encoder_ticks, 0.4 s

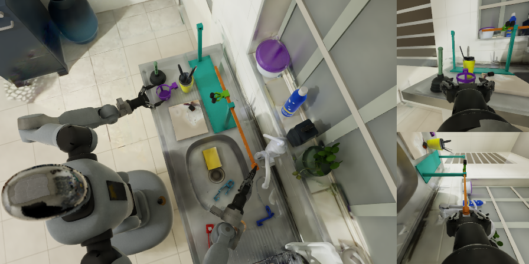R joints -137 -44 69 103 7 -3 38, 618 -58 311, 70 71 0, 0 0 100, 26. L joints 126 -62 -53 -106 -41 -24 -1, 338 508 59, 97 20 -13, 21 -98 0, 101. Camera 347 -166 1444, 8 28 -96, 96 -29 0
487,1544,2838,3225,2131,2019,2478,26,3476,1337,1445,843,1586,1779,2042,101

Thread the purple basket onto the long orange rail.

487,1544,2838,3225,2131,2019,2478,0,3448,1350,1453,857,1586,1794,2037,102
